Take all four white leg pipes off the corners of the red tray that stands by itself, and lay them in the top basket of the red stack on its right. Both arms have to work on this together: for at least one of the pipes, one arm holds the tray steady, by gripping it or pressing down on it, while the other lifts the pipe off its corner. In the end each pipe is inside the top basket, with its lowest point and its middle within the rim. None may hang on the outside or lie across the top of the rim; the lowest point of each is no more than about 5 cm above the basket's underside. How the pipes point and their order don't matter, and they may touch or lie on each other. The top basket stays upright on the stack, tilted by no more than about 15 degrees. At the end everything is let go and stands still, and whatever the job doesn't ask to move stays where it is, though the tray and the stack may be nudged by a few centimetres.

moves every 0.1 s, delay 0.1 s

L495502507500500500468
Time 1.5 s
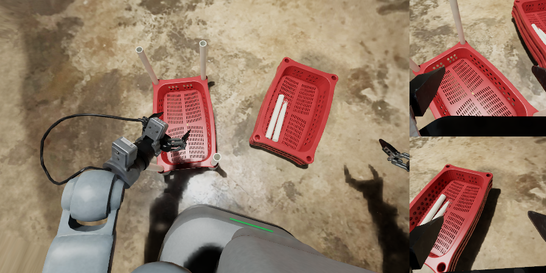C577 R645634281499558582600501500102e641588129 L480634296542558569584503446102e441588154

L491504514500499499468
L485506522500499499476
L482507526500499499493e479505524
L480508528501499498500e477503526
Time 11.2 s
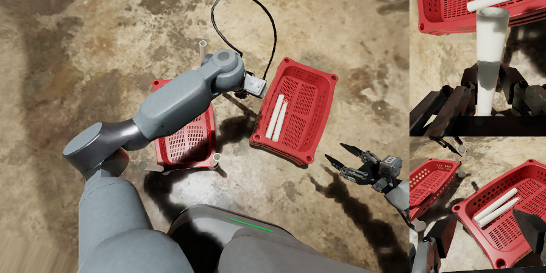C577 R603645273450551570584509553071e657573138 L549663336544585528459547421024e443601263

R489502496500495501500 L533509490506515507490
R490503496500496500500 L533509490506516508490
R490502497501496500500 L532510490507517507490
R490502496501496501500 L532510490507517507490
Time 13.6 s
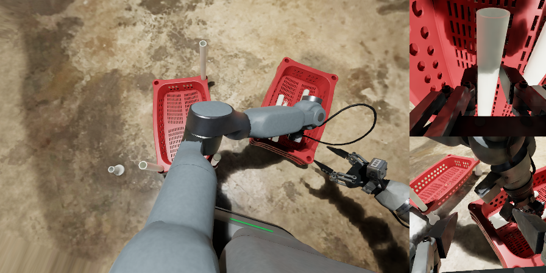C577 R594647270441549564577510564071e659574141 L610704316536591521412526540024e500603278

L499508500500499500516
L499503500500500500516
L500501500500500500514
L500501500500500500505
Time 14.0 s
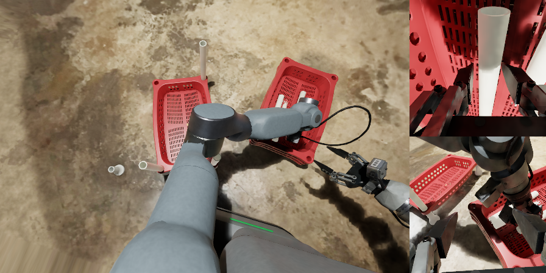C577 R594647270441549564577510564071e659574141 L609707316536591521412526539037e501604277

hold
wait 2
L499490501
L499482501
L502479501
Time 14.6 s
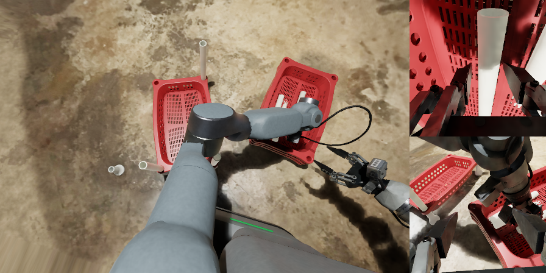C577 R594647270441549564577510564071e659574141 L609706316536591521411526539039e501604277

L503482500
L501486500
L500488501
L500490501
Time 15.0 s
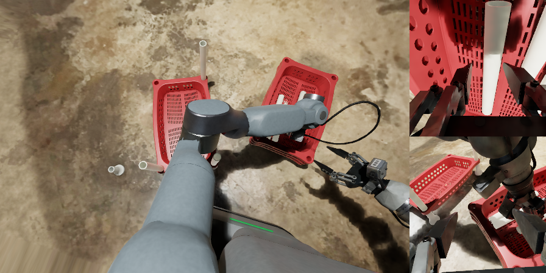C577 R594647270441549564577510564071e659574141 L609700316536591521412526539039e499602279

L501491501
L500492501
L500492501
L500492501
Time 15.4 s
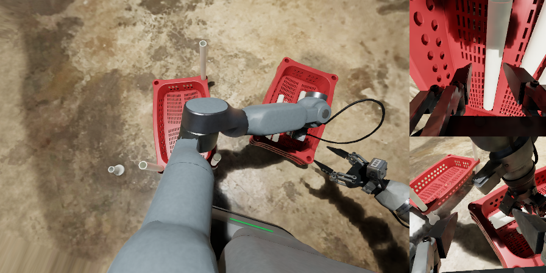C577 R594647270441549564577510564071e659574141 L609697316536591521412526539039e498602280

L500493501
L500496501
L499498501
hold
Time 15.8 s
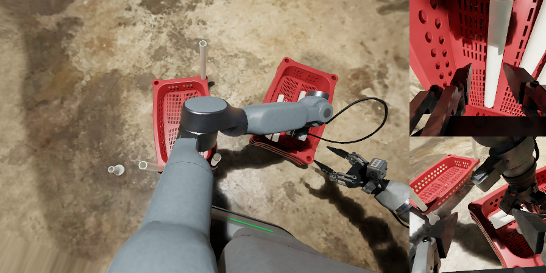C577 R594647270441549564577510564071e659574141 L609695316536591521412526539039e497601280

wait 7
R495500500500499500500 L492497500500502500460
R491501499501497501500 L483495500500503500460
R485501499501496501500 L474492501500504499471
R484502499501495501500 L471490498500506499491
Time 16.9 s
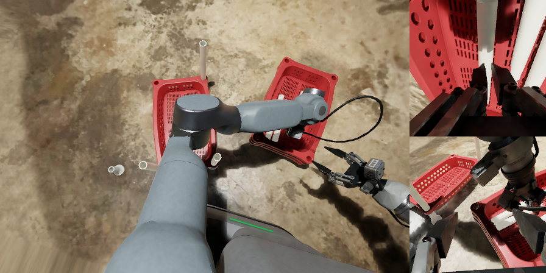C577 R592647270439549562575510566071e659575142 L604693316536591520413526541004e491600281

R482501499501494502500 L468489498500506499500
R483502500502495502500 L470488497500506499500
R482502500502495501500 L469489497500505499500
R482502499501495501500 L469489497501505499500
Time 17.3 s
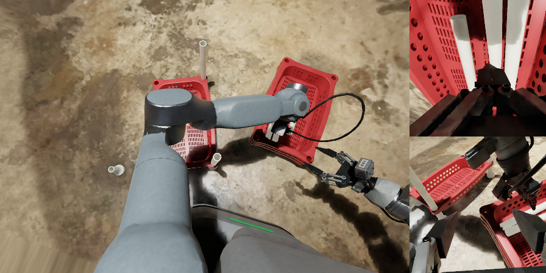C577 R585648269433546558569510572071e659579144 L591689316539591517416527548000e477597283

R482501500501495501500 L468490497501505499500
R483502500501495501500 L469491496500505499500
R482501500501495501500 L468493496500505500500e469481502
R483502500501495501500 L467494497500505500500e470479502
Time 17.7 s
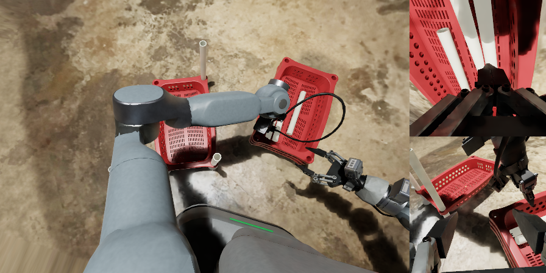C577 R578649269428545554563509577071e658584147 L577686316541590515420527553000e462592283

R482501500502495502500 L467495497501504500500
R483502500502495502500 L466497497501504501500
R483502500501495501500 L467499495500504501500
R483502501501495501500 L466500497500503500500
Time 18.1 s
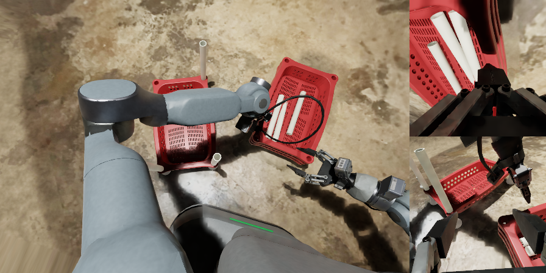C577 R571650268424542549557508582071e656590150 L564684315541590514423526558000e451585282

R483501500501495501500 L465502496500503501500e475481495
R483502500501495501500 L465503495500503501500e478480496
R483501500501494501500 L466503497501503501500
R483502500501495501500 L465504497501503502500
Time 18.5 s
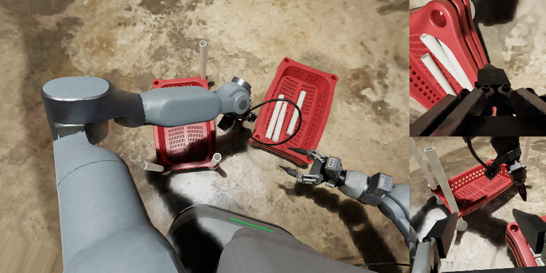C577 R564650268420541543550508586071e654595153 L550684314541590513425525561000e441578279

R484502501501495501500 L466505495500503502500
R483502500501495501500 L467505495
R484501501501495501500 L465506495500502501500
R483501500501495501500 L465507494500502501500
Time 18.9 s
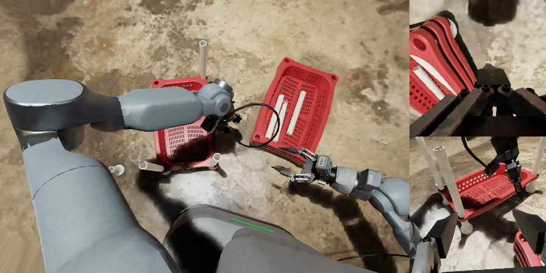C577 R557651267416539538543507590071e652600157 L536686313539591512427523564000e432573275

R483502501501495501500 L465508493500502502500e484485491
R482502500501494501500 L466508494501502502500e486485491
R483502500501494501500 L466507495501502502500
R483501501501495501500 L465508495500502502500
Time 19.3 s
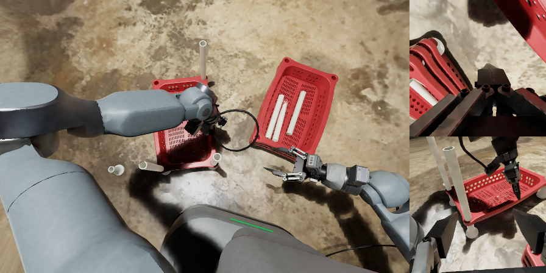C577 R550652267413538531536506593071e649604162 L522688311538592512428521566000e426568270

R483502501501495501500 L466508495501502501500
R482502500501495501500 L465509496501501501500
R482502500501495501500 L464511493500501502500
R481501500501494501500 L465512494501502502500
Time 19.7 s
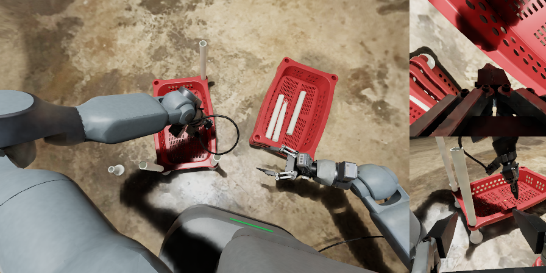C577 R544653267410537525529505596071e647609166 L508691310536592513429518568000e420564265

R481501500501494500500 L466513494501502502500
R481501501502494500500 L465515493500501502500
R480501500501494501500 L466517494500501502500
R480502500501493501500 L466519494501501502500
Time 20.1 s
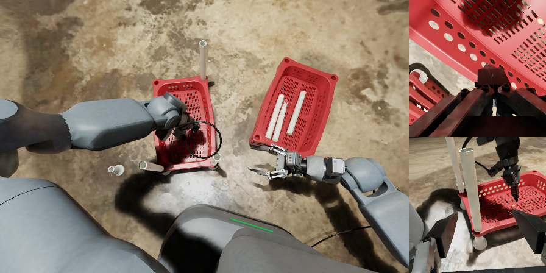C577 R536654266408536518520503598071e644613172 L495695308535593513431516571000e417562261

R479502500501493501500 L470523494501502502500
R479502501501493501500 L472526494
R487501501501496500500 L483517496
R489501501501497500500 L488518497500500502500
